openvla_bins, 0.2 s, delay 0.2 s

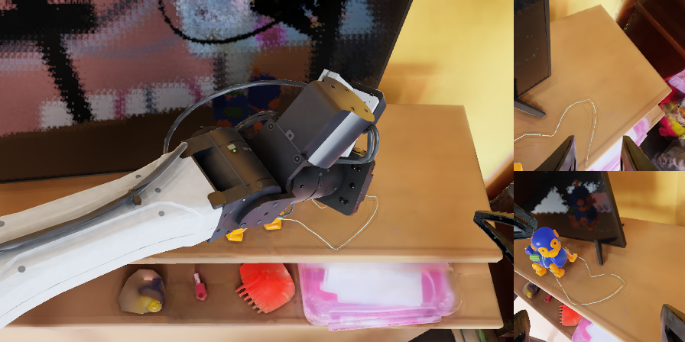R 289 41 570, -68 -36 64, 74 -34 59, 85. L 118 -6 600, 57 -6 82, 77 39 -50, 30. Camera 721, 4 -48 -87

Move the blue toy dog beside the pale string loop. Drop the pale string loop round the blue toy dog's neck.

128 128 128 128 128 128 221 107 131 119 131 124 134 78
